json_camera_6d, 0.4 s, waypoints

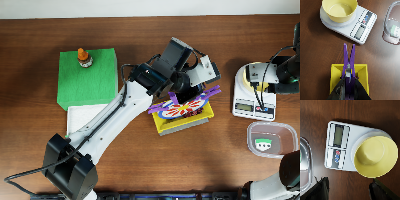R 356 -47 750, -4 21 98, 1 -98 21, 40. L 149 -37 737, 70 9 71, 27 88 -38, 11. Camera 906, -1 -35 -94
{"right": {"position": [0.356, -0.047, 0.750], "rotation": [-0.999, -0.022, -0.037, 0.014, -0.977, 0.213], "gripper": 0.040}, "left": {"position": [0.149, -0.037, 0.737], "rotation": [0.659, -0.461, -0.594, 0.271, 0.883, -0.383], "gripper": 0.011}}

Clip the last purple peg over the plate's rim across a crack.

{"right": {"position": [0.356, -0.047, 0.750], "rotation": [-0.999, -0.023, -0.037, 0.015, -0.976, 0.215], "gripper": 0.040}, "left": {"position": [0.149, -0.038, 0.739], "rotation": [0.662, -0.466, -0.587, 0.280, 0.880, -0.383], "gripper": 0.007}}
